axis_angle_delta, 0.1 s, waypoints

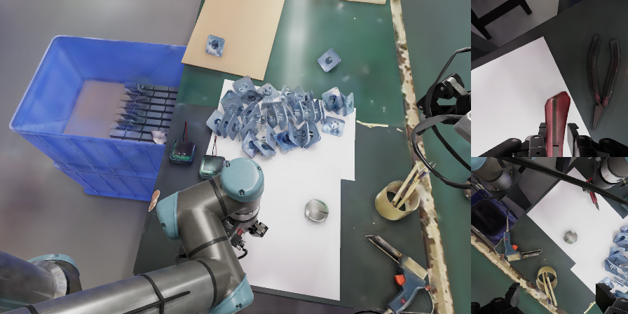R 387 -312 477, 4 -2 -100, 72 70 1, 87. L 346 -23 74, 0 0 -100, 45 89 0, 28. Camera 126 -41 902, 44 7 -89, 15 -99 0

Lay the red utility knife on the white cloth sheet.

right position: 0.0 0.0 0.0; rotation: 0.74 0.37 0.56 0.1; gripper: 8.8
left position: -1.9 -3.5 -3.8; rotation: 0.00 0.02 1.00 20.4; gripper: 1.0
